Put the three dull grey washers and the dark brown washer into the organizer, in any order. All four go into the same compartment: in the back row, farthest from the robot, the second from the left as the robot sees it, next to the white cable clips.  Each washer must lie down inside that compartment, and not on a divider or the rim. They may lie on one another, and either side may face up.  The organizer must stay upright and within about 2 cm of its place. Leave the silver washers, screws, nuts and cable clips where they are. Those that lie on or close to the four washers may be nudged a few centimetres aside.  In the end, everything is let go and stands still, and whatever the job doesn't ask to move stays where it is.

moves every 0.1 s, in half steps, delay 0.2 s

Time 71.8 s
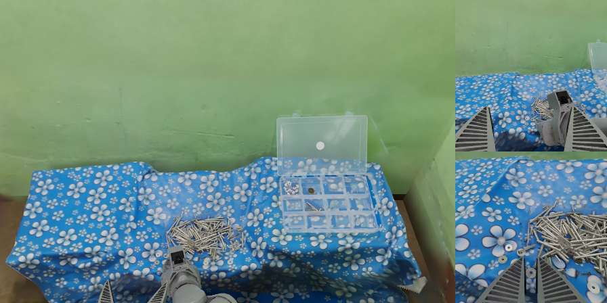C548 R461769382475569568595503532017e548695268 L453708336500540592600498501119e454649177

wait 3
R500504497499500499505
R503508494499500499505
R501510493
R500510492
R503512491
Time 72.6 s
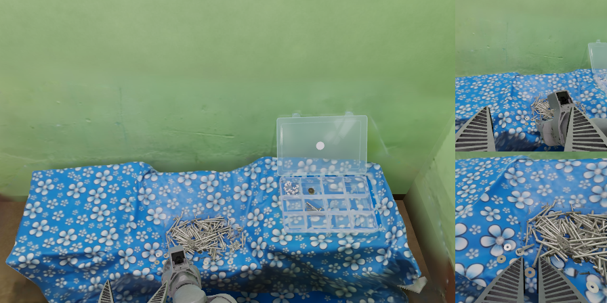C548 R462769382476569568595503531020e548695268 L453708336500540592600498501119e454649177

R503512491
R503510494
R501506496
R501504496
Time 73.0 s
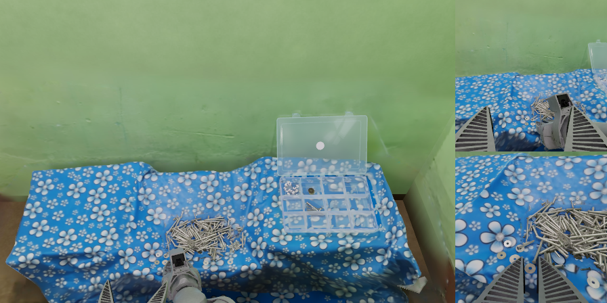C548 R462771381476569568595503531020e548695268 L453708336500540592600498501119e454649177

R501504496
R501504496
R501504496
R501506496
R501504496
R500504497
R501506499500500500500
R501506499500502500500
R501504499499502501500
R501504499
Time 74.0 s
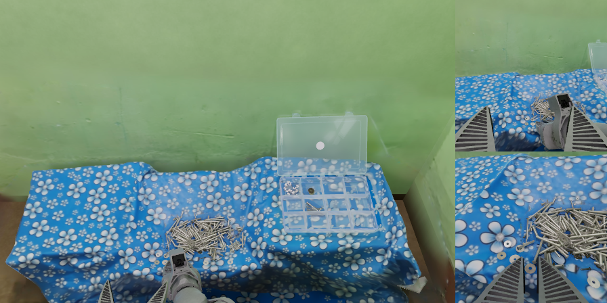C548 R462771381475569568595503531020e548695267 L453708336500540592600498501119e454649177

R501506499499502501500
R500504497497504503500
R501504496
R501504496499502501500
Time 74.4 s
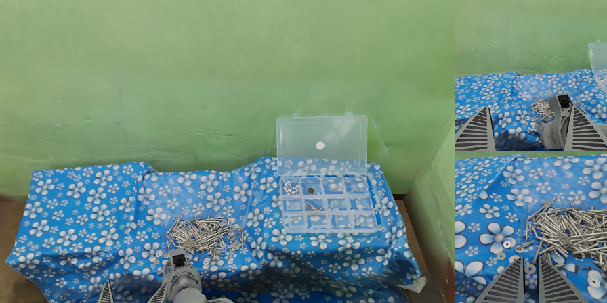C548 R462771381476569569595504529020e548695267 L453708336500540592600498501119e454649177

R500504497497504503500
R500504497
R500504497497502503500
R501504499499502504500
